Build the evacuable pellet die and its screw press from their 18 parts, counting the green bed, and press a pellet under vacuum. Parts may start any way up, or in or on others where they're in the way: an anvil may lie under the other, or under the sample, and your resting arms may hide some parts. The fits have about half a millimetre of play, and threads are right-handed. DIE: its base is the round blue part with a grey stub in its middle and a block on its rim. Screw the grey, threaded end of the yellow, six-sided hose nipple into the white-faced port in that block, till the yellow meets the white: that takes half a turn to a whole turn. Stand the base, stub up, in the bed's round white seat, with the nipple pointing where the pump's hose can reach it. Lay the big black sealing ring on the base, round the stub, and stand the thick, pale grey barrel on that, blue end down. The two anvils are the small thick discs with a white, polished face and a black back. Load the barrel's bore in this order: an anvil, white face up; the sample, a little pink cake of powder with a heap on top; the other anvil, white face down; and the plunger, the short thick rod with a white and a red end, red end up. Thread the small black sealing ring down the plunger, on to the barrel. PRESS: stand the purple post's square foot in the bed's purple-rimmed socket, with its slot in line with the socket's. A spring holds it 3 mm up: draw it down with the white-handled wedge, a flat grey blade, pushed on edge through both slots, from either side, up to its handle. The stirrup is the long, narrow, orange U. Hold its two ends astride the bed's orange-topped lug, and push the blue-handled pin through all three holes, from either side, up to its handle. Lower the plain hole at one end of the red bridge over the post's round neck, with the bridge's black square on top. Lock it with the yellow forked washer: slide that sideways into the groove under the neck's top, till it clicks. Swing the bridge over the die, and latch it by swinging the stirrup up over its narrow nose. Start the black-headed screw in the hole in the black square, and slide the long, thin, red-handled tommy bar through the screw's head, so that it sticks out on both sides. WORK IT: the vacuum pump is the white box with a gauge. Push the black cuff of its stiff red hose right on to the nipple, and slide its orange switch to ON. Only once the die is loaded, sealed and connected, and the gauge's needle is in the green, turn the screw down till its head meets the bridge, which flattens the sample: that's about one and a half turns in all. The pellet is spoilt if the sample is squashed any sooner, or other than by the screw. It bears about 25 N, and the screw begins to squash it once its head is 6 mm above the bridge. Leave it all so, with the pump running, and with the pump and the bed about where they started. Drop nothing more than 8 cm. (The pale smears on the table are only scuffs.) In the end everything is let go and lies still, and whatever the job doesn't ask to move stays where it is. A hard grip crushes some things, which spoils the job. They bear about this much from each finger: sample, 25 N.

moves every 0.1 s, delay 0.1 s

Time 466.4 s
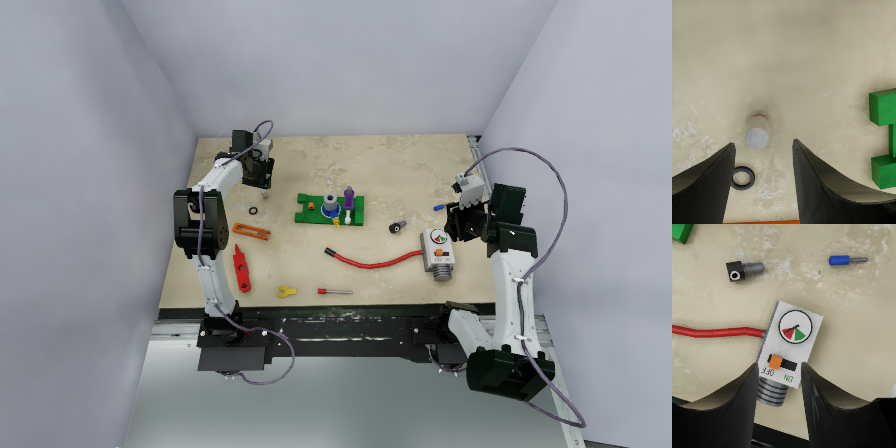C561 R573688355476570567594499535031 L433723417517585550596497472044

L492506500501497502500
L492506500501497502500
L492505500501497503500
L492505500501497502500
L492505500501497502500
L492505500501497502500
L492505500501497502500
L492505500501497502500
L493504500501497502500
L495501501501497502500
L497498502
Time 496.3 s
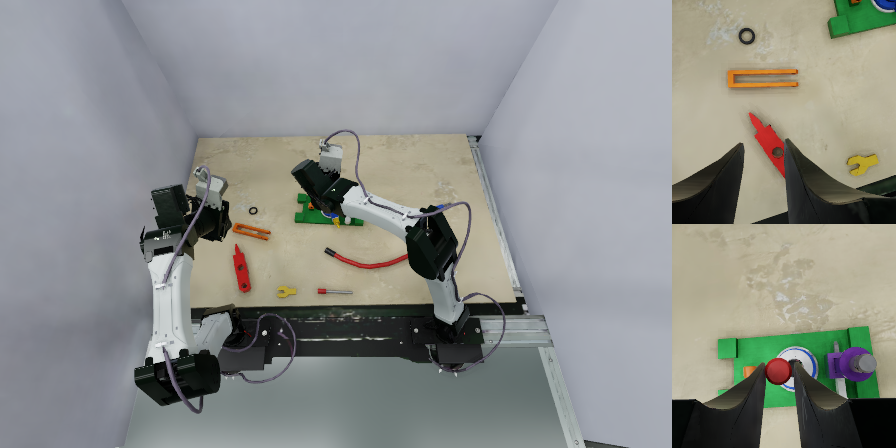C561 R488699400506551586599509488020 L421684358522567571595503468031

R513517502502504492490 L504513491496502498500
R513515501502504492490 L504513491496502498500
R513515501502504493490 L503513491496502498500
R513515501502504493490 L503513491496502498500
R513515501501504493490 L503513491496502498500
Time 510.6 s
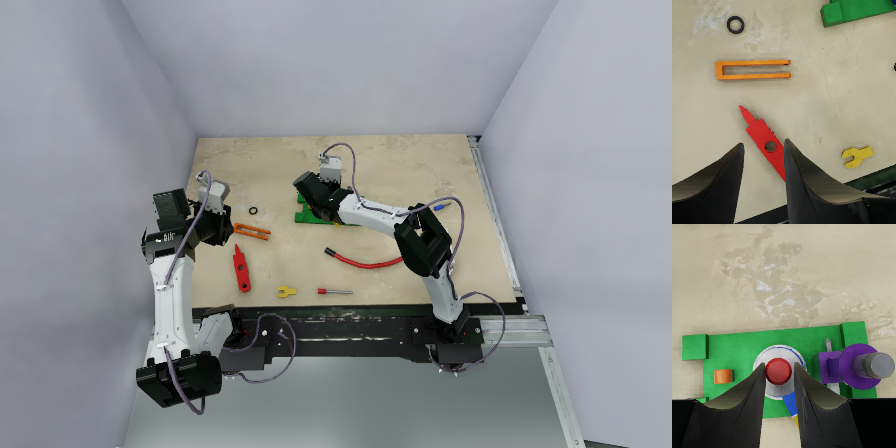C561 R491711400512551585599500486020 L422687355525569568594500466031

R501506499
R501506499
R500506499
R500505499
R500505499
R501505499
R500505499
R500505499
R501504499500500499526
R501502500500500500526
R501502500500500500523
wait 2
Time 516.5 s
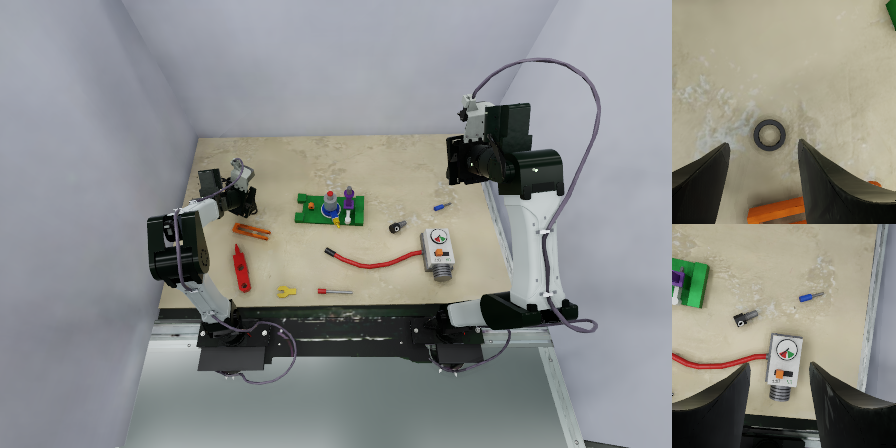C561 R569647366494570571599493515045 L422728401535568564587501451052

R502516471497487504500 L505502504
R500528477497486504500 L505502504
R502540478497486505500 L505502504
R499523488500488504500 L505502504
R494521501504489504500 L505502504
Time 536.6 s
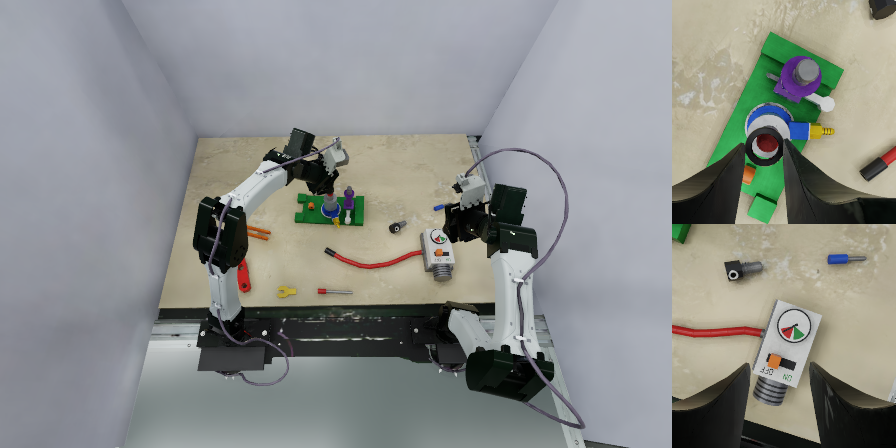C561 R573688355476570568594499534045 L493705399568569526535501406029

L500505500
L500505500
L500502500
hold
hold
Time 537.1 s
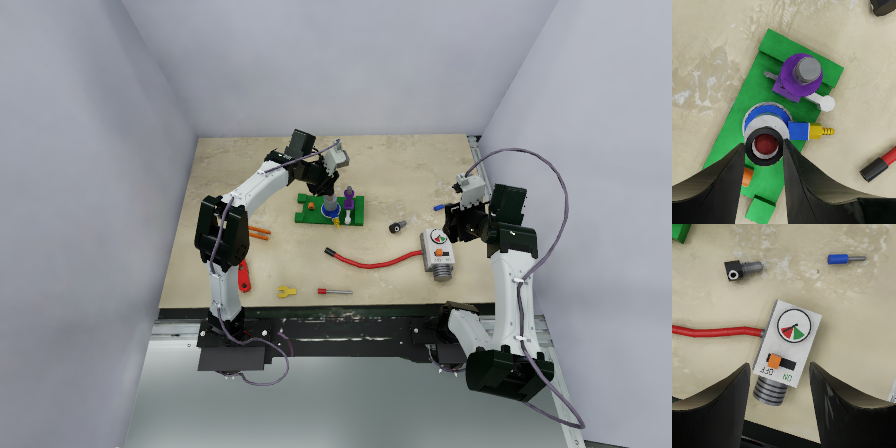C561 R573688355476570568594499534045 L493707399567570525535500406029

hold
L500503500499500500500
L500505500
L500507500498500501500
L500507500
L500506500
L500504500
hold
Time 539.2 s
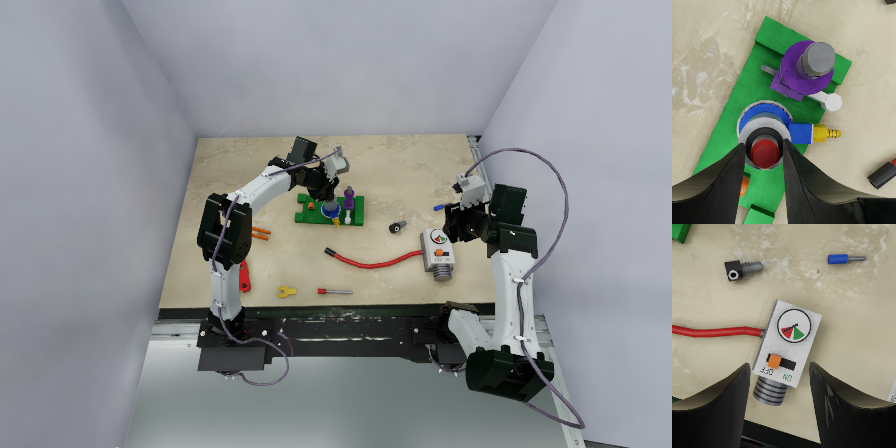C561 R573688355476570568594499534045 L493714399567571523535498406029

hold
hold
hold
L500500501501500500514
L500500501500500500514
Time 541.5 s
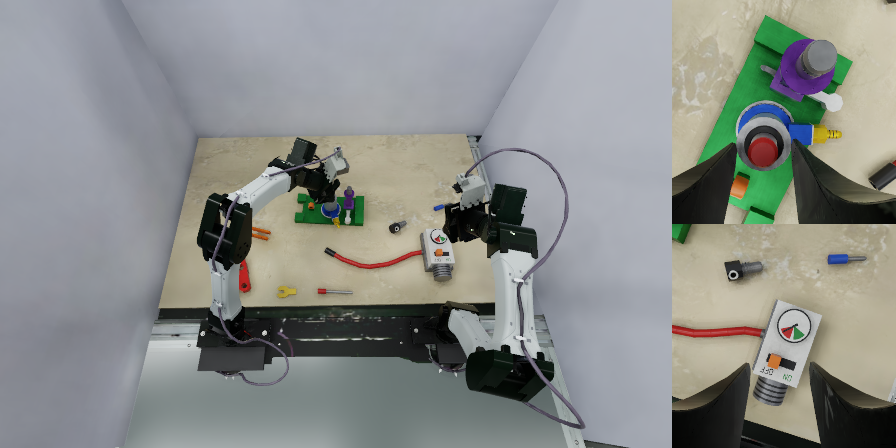C561 R573688355476570568594499534045 L493713398567570524536498407042

L470475494492476496500
L465486497489472497500
L463494499487471498500
L463497498486470499500
L464495498487470499500
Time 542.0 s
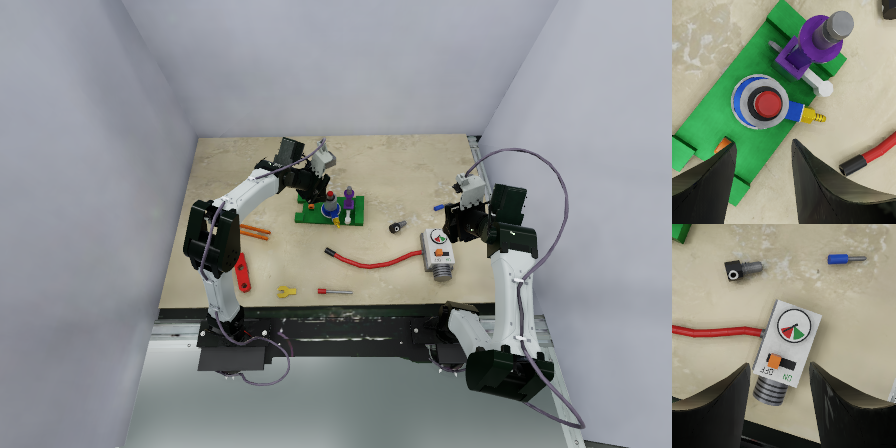C561 R573688355476570568594499534045 L483711396563571530558483420042

L464493496487470499511
L463492495487470499511
L463493495487470499508
L462494495486470500500
L462496494486470500500
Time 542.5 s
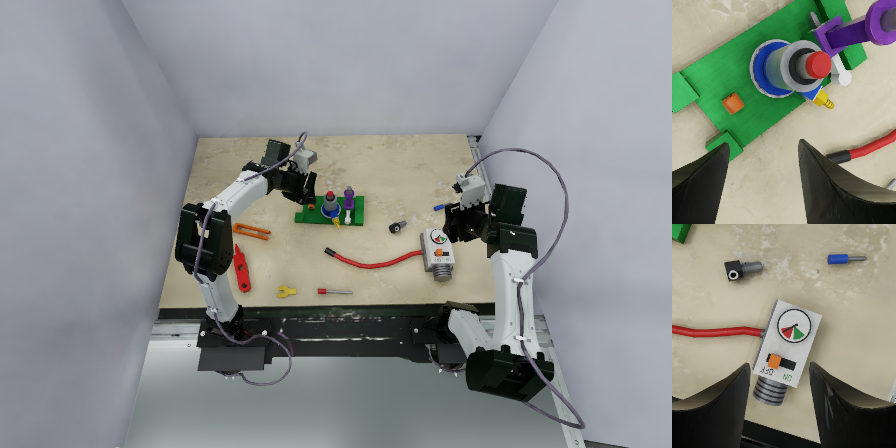C561 R573688355476570568594499534045 L472712394555576535578469445053

L462497493486470500500
L462498491486470500500
L463497491486470500500
L463496492486471501500
L463497492486471501500
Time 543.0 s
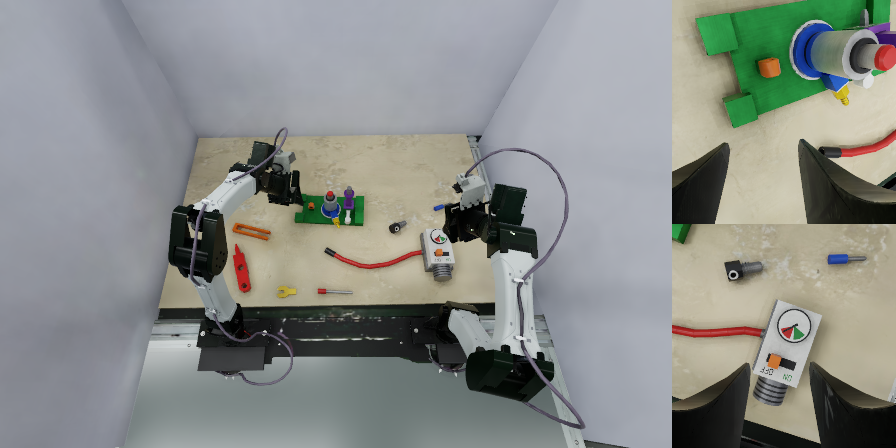C561 R573688355476570568594499534045 L461715392545582534589460477053

L463497491485471501500
L463498491485471501500
L463498490485471501500
L463499490485471501500
L464499490485471501500
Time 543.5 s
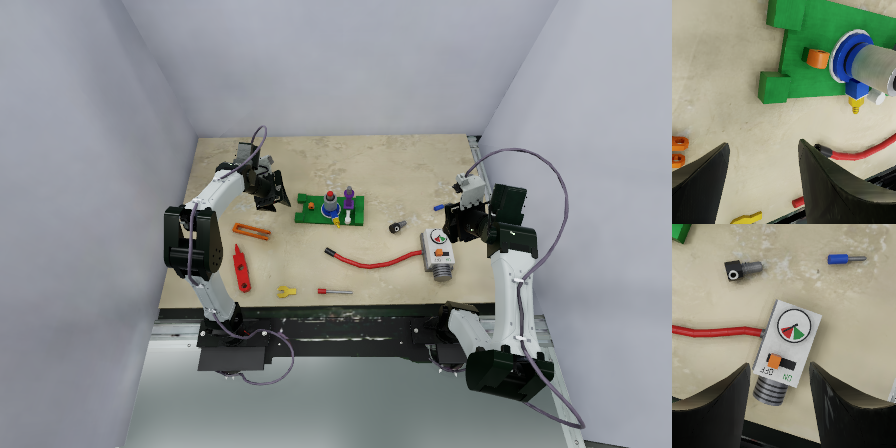C561 R573688355476570568594499534045 L450717389537588530590458512053

L464500490485471502500
L464501490484472502500
L464502490484472502500
L464503491483472502500
L464504492483472502500
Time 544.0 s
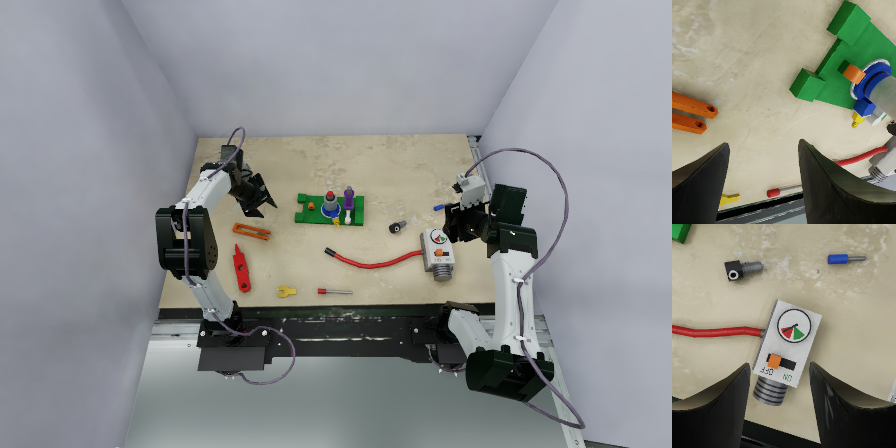C561 R573688355476570568594499534045 L439718386531592524580461545053

L464505492482472502500
L464505491482472502500
L464504491482472502500
L465504490482472502500
L466504490482473502500
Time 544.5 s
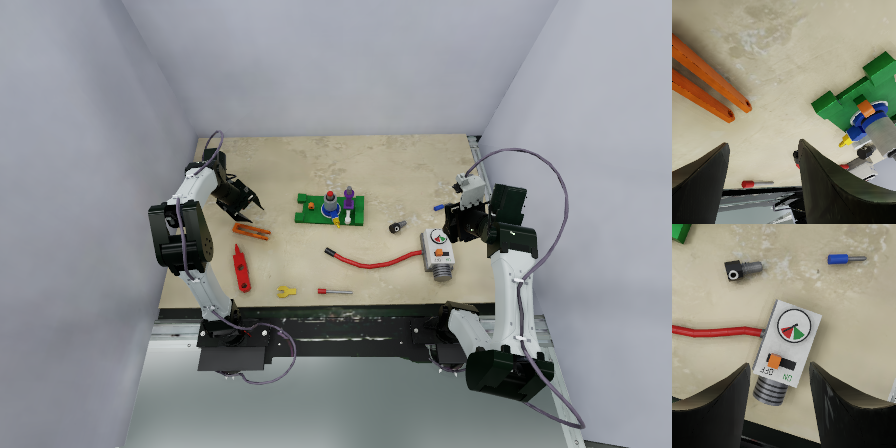C561 R573688355476570568594499534045 L428721384528595515561471574053

L466504489482473502500
L467504489482474502500
L468504488482476503500
L474508489484480503500
L479511490486484503500
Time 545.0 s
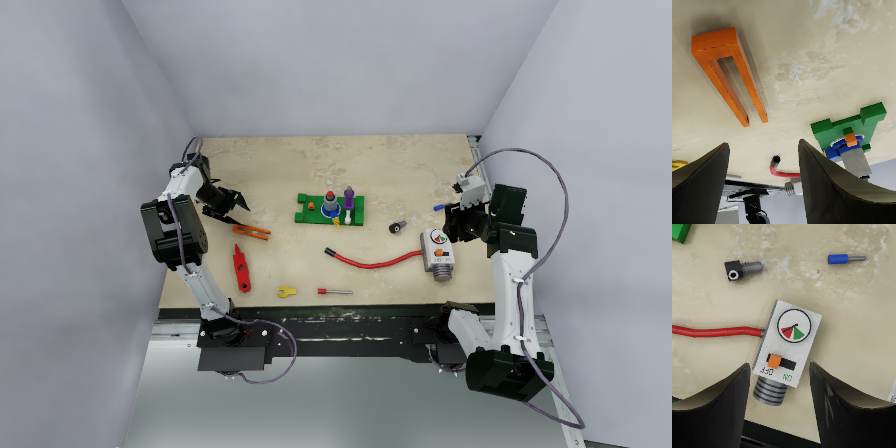C561 R573688355476570568594499534045 L418723383527596507538483591053

L485509490489488503500
L488510492491492504500
L490509493493494504500
L491510493494495504500
L491511493495496504500
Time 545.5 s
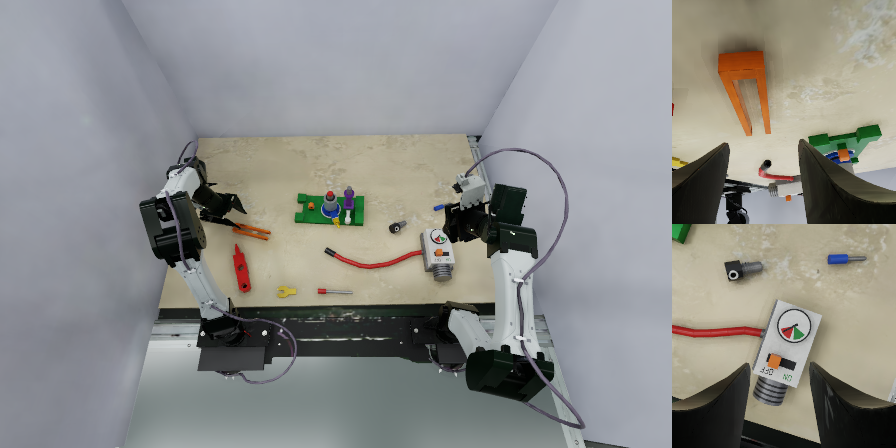C561 R573688355476570568594499534045 L417727382528596502531489594053

L491512493495496504500
L491511492495497504500
L491512492494497504500
L491511491494497504500
L491511491494497504500
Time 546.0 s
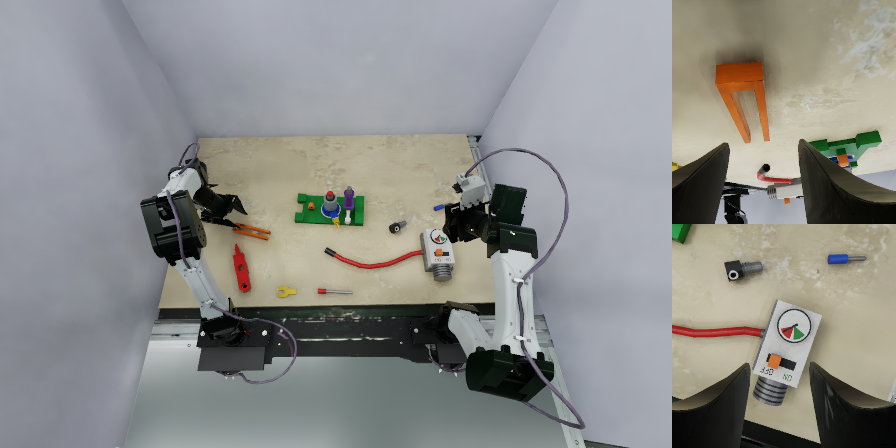C561 R573688355476570568594499534045 L416729383528596502531489595053

L492510491495497504500
L492508491495497504500
L492507491495497504500
L491506491495497504500
L492505491495497504500
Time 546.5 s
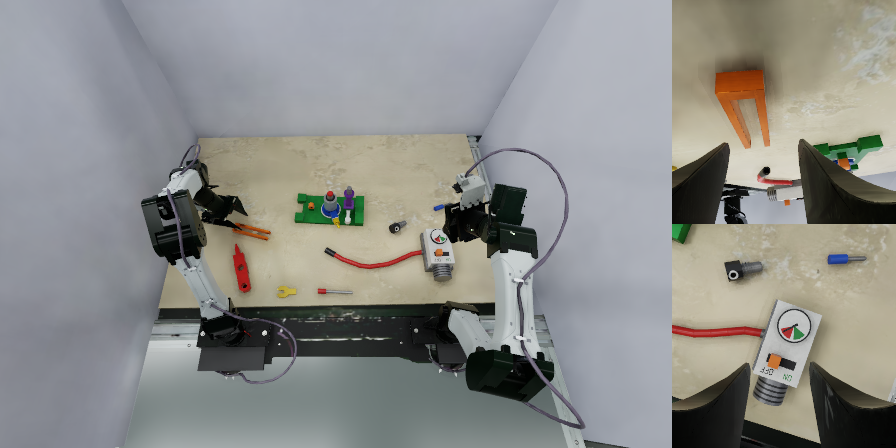C561 R573688355476570568594499534045 L416730383527596503531489594053

L492506491495497504500
L492505490494497504500
L492505490494497504500
L492505490494497504500
L492505490494497504500
L492505490494497504500
L492505490494497504500
L493504490495497503500
L495503491496498502500
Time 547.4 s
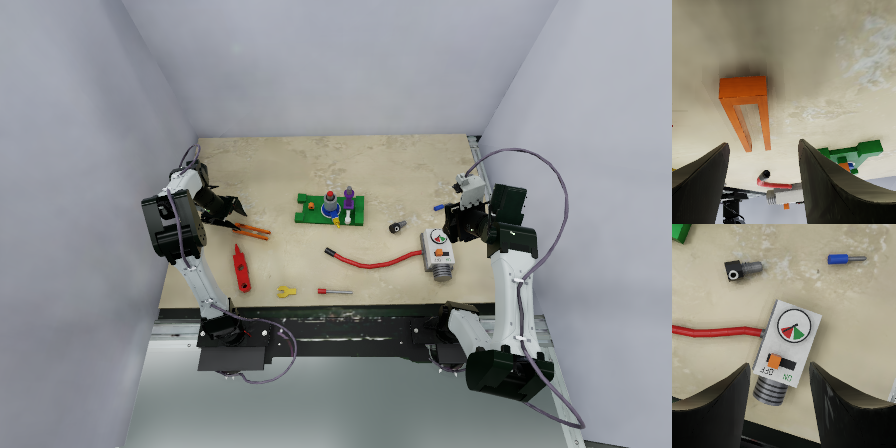C561 R573688355476570568594499534045 L415731382525597501529491595053

L498501493497499501500
L500500496
L500499497
L501499497
L501499497
L501499497
L501499497
L501499497
L501499497
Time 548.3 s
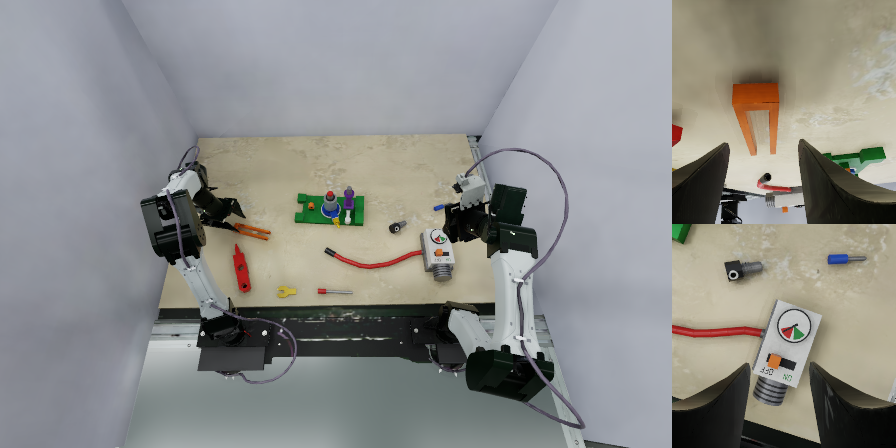C561 R573688355476570568594499534045 L414732381525597500529493596053

L501499498
hold
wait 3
L500505500498499500500
L499510499
L499510499497499500500
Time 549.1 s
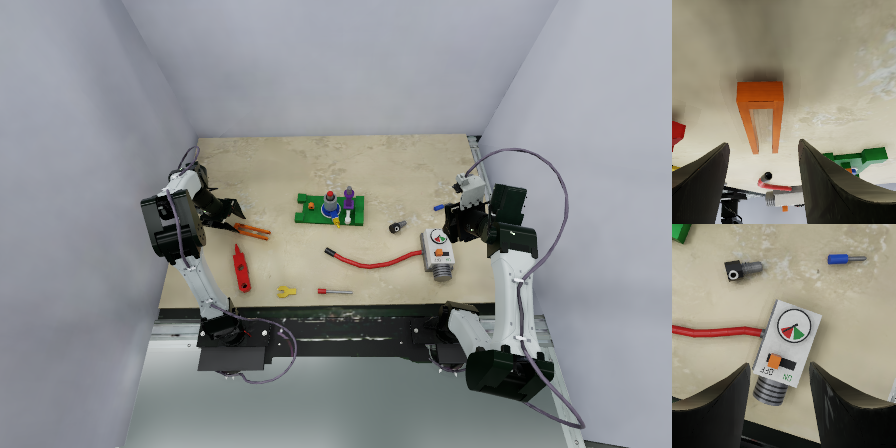C561 R573688355476570568594499534045 L414732380525597498528495596053

L499512500
L499511501498500499500
L499509502
L499509502499500500500
L498508503
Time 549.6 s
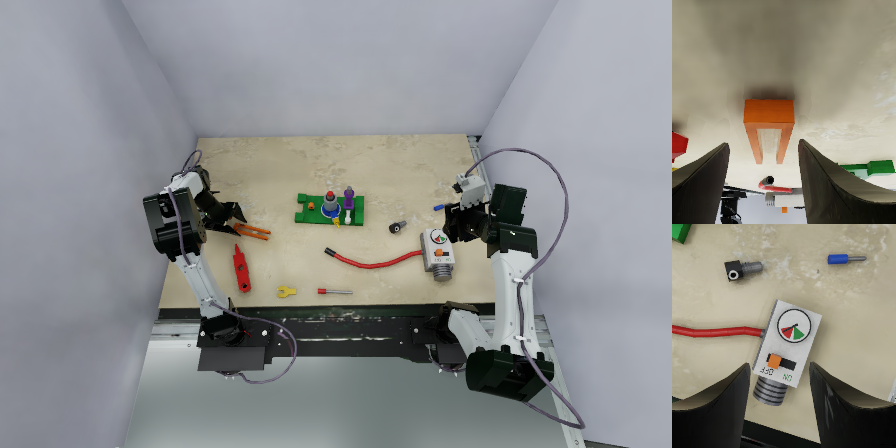C561 R573688355476570568594499534045 L415736379526596494528499596053

L498507504500500500500
L498507504
L498507504
L498505505501500500500
L498504506
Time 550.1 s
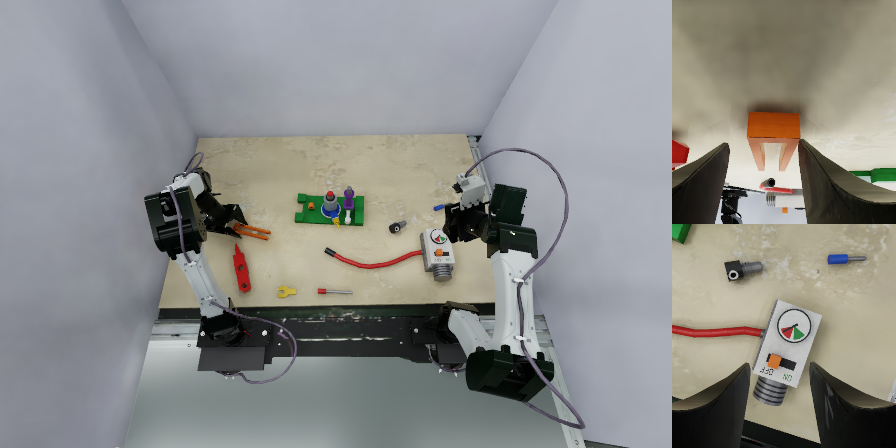C561 R573688355476570568594499534045 L415738378526596492528501596053

L498503506
L498502506
L498501507
L497501507
L497500507
L497500507
L497501507
L498501507
L497500507
L498500507
L498501507
L497501507
L497501507
L497501507
L497500507
L498500507
L498500507
L498500507
L498500507
L498500506
L498500506
L498500506
L498500506
L498500506
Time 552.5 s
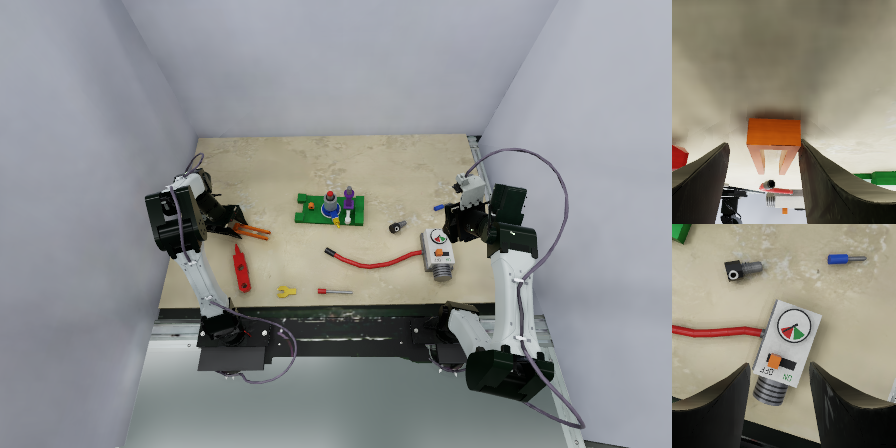C561 R573688355476570568594499534045 L415739378526596491528501596053

L498500506
L498499505
L498498504
L498498504
L499498504
L498498505
L498498505
L498498506502499501500
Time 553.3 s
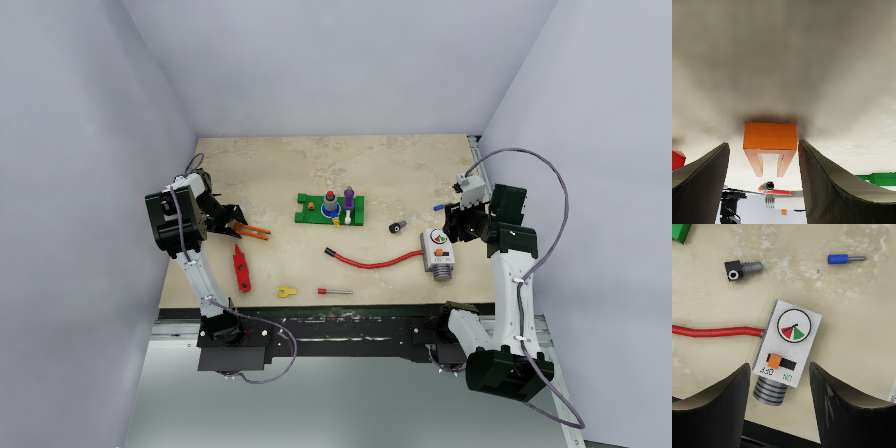C561 R573688355476570568594499534045 L414739379526596492527501596053

L498498505
L498498505
L499498504
L499498504
L499498504
L499498504
L499498504
L499498503
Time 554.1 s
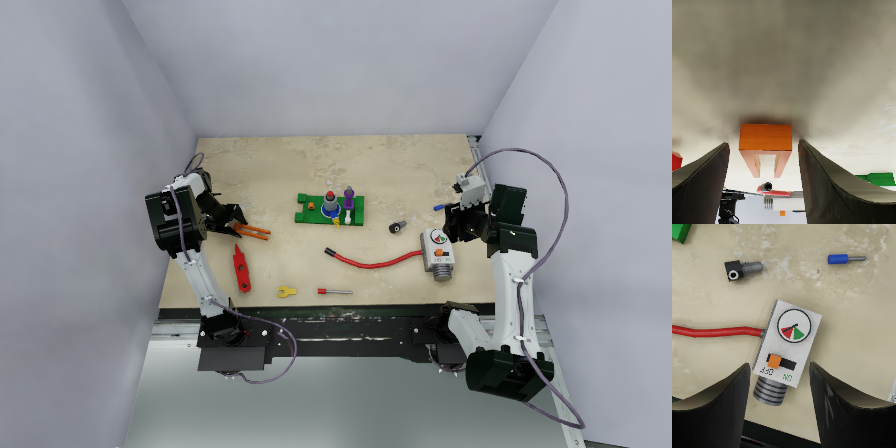C561 R573688355476570568594499534045 L414739380526596493527500596053

L499498503
L500498501
L500498501
hold
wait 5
L500499499500500500464
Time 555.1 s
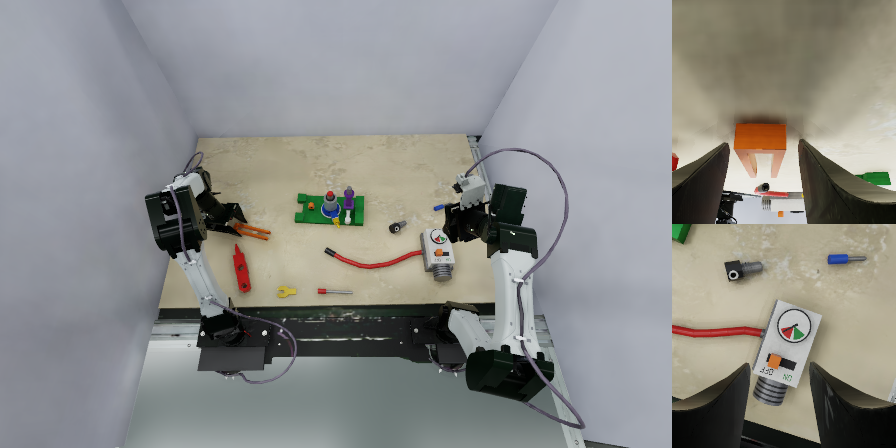C561 R573688355476570568594499534045 L414739381526596494526499596053

L500499499500500500464
L500499499500500500474
L500499499500500500488
L500499499500500500487
L500499499500500500487
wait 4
R503502505497505502500 L500487500503501500490
R506505510494511503500 L500474500505501501490
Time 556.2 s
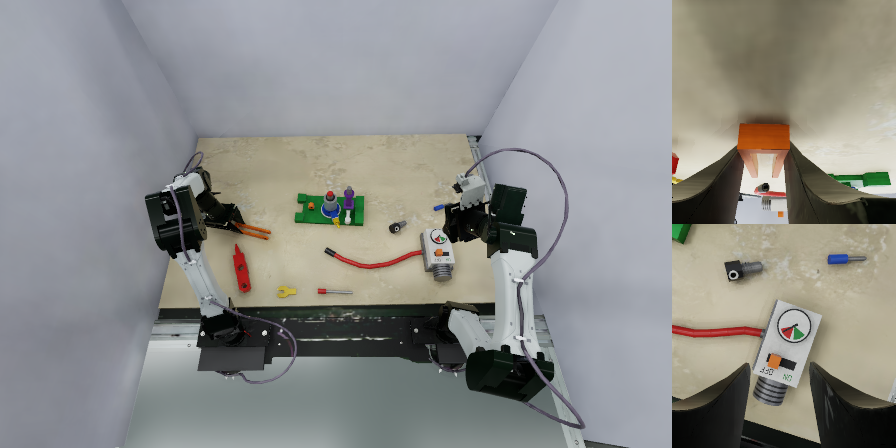C561 R573688355476570568594499534045 L414739381525596494526499596030

R509507515491516504500 L504460504506500501490
R511506518491519503500 L509449507506499501490
R511502519493518502500 L512450508504499500490
R511500519495518501500 L522461515502497499490
R512498520497519500500 L534473518499496498490
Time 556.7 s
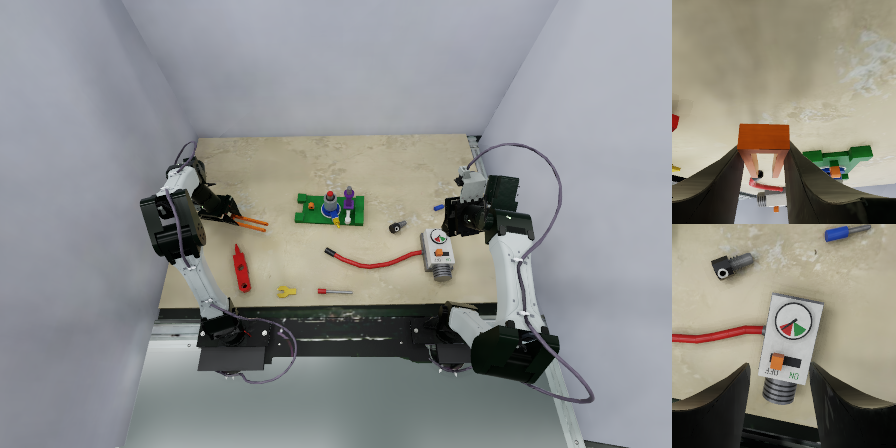C561 R575693359483578560598508517045 L414726385523597501524493597030

R512500521497519500500 L544481521497494498490
R509499516498515499500 L535488515497495498490
R509499517498516499500 L534497515496493497490
R509499519498517499500 L535504514494492497490
R510500522498518499500 L540506518494492496490
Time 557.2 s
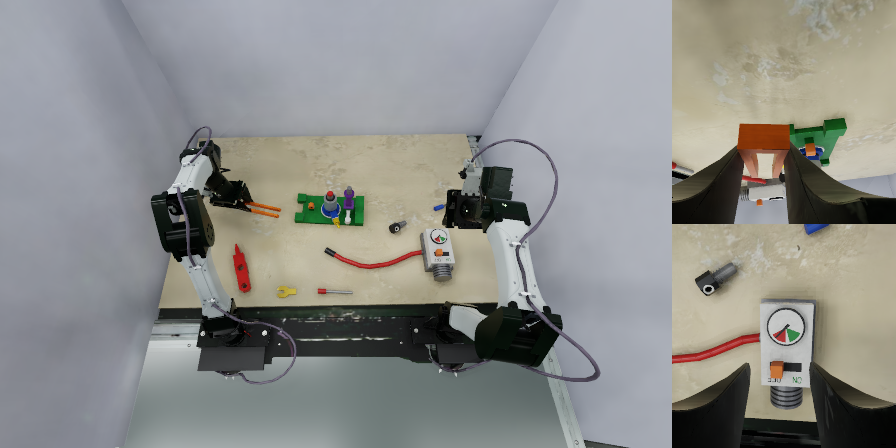C561 R577695364492582556599511499045 L425720392522598502519493598030

R512505526497522499500 L547504521495493496490
R513508528496526498500 L549502519496493496490
R514509532497529497494 L543501515496492496490
R514510534498531497494 L538502511496492496490
R515511534499532496495 L531502508495493496490
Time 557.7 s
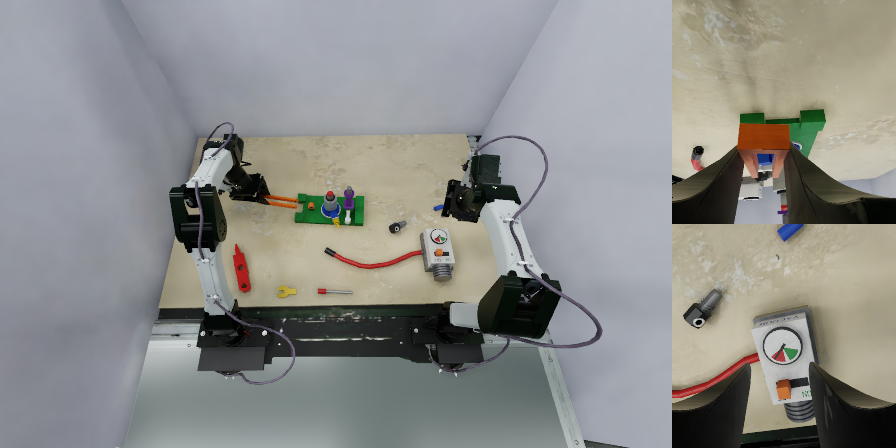C561 R580701372505588548596509472040 L440721399522597502513495599030

R516511534500533495500 L527503507496495496490
R515512535502533493500 L523502505496496496490
R515513535503533492500 L522502503497497496490
R514515534505533491500 L519502501497498496490
R515515535506533490500 L518502501497499496490
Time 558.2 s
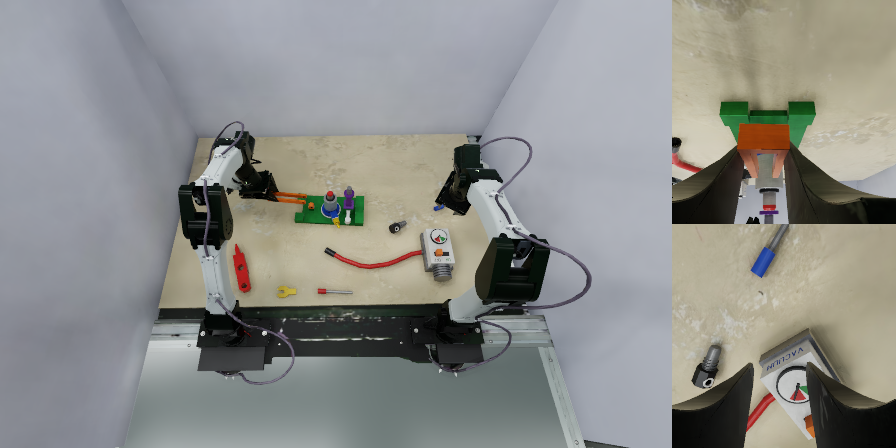C561 R582709383524589539581504441039 L445721401523597501507497600030

R515516535507533489500 L517502501497499496490
R515516535509532488500 L516502501498500496490
R514516533510530487500 L514502500498500496490
R514515530511529486500 L513502499498501496490
R513514525510524487500 L512502499498501496490
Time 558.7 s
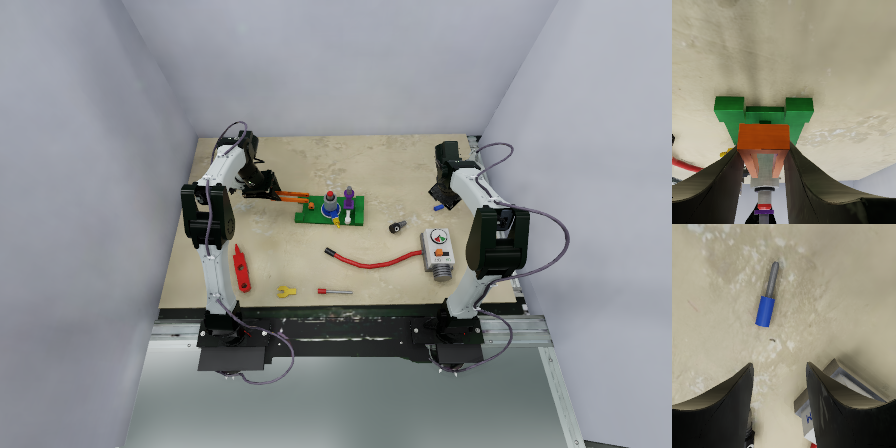C561 R584719394543585531557501418039 L447721402523597501506498600030

R512512520509519489500 L511502499498501496490
R511507513507513490500 L511502499498501497490
R510505509505509492500 L511502499498501497490
R508504507504506492500 L511502499498501497490
R507505505502505493500 L511503499498501497490
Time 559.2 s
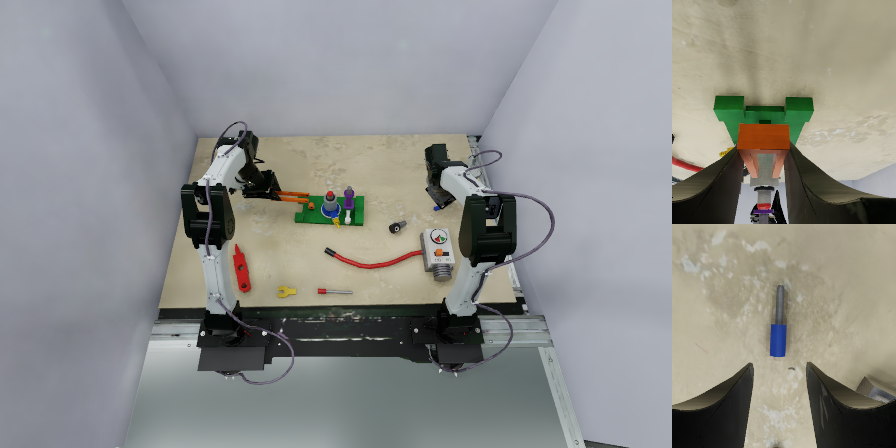C561 R586725399551581529545503411039 L447721402523597501505498600030

R507507502501504493500 L511503499498501497490
R506508500500503494500 L510502499498501497490
R506506499500502494500 L509501499499501497490
R506507498499502494500 L507501500499501497490
R506509496498502493500 L507501500499501497490
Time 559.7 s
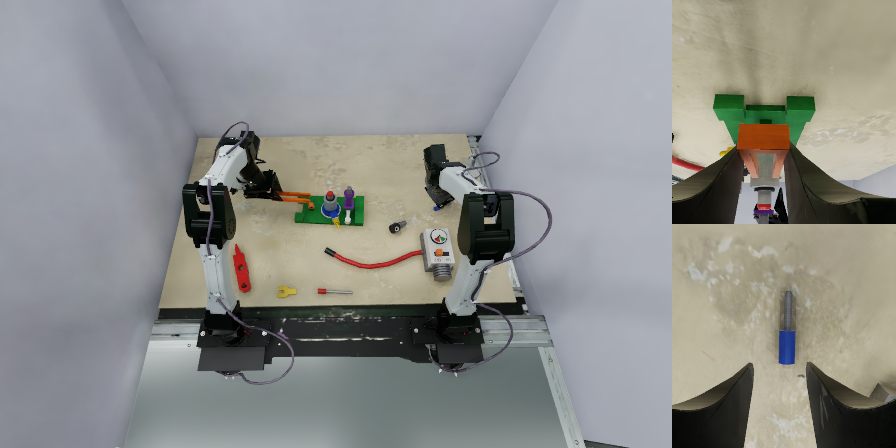C561 R586726401552580530543506410039 L448721402523597500506498600030

R506511494498502493500 L507501500499501497490
R506511493497502493500 L507501500499501497490
R506508493497502494500 L507501499
R506506493497502494500 L507501499
R506505493498502494500 L506501499
